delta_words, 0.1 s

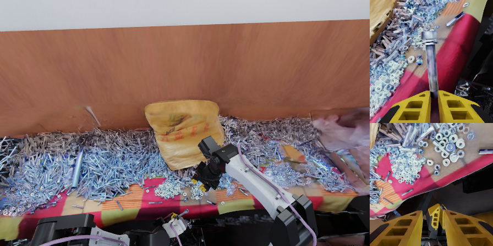R 61 711 325, -39 92 -2, 77 31 -56, 23. L -30 826 226, 56 46 69, 56 40 -72, 7. Camera 1189, 1 73 69, 100 -1 0

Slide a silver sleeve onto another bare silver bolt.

R right 8 down 4 away 10 tipaway 8 ccw 6 open 1 L left 5 down 12 near 23 tipnear 4 ccw 2 tipleft 2 close 7
